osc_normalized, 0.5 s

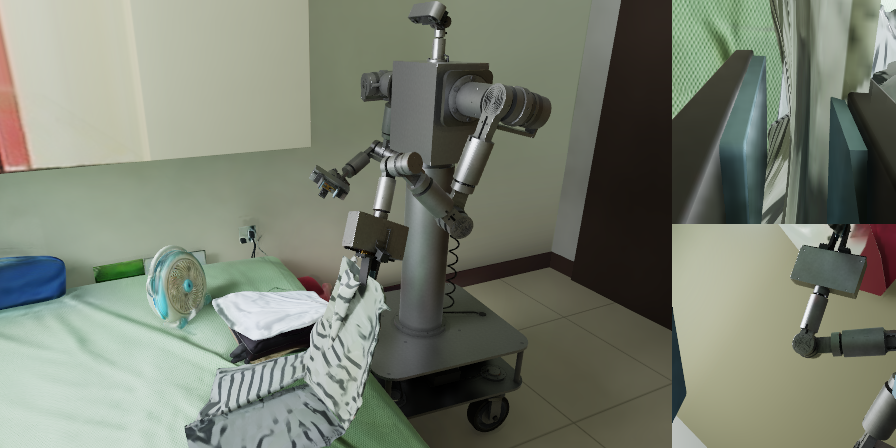R 290 -199 433, 38 92 5, -76 34 -55, 55. L 425 454 400, 36 36 -86, 91 9 41, 11. Camera 855 1408 923, -33 -88 -34, -94 35 0

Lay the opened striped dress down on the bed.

[0.000, 0.000, 0.000, 0.000, 0.000, 0.000, -0.34, -0.056, -0.011, -0.094, -0.047, -0.042, 0.037, 1.00]
